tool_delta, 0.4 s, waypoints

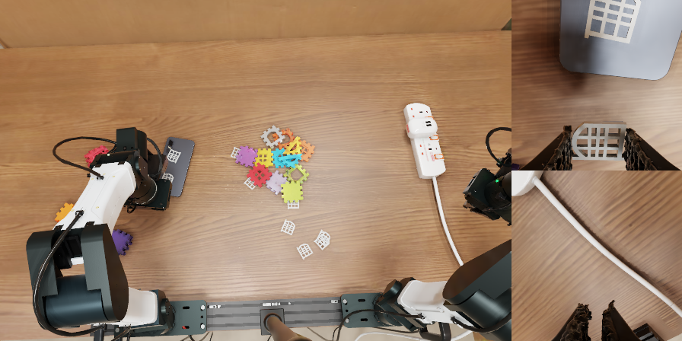R 451 764 187, -1 100 -1, 77 0 -64, 6. L -249 858 219, 1 100 0, 100 -1 -8, 31. Camera 908, -1 94 33, 100 1 0

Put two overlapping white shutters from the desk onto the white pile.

R500500500500500500499 L468390491500503557494
